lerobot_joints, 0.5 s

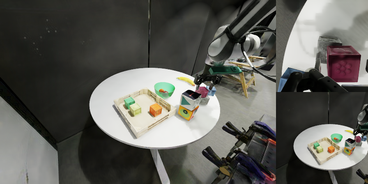R joints -7 20 -11 -134 8 154 14, 485 -166 108, 0 1 -100, 61 79 0, 80. Camera 277 484 476, 69 -45 -57, -57 -82 -4
{"j1.pos": -6.9, "j2.pos": 19.9, "j3.pos": -11.2, "j4.pos": -134.5, "j5.pos": 8.1, "j6.pos": 153.6, "j7.pos": 13.6, "grip.pos": 90}

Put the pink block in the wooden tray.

{"j1.pos": -7.8, "j2.pos": 23.5, "j3.pos": -10.3, "j4.pos": -132.6, "j5.pos": 9.0, "j6.pos": 155.6, "j7.pos": 12.4, "grip.pos": 91}
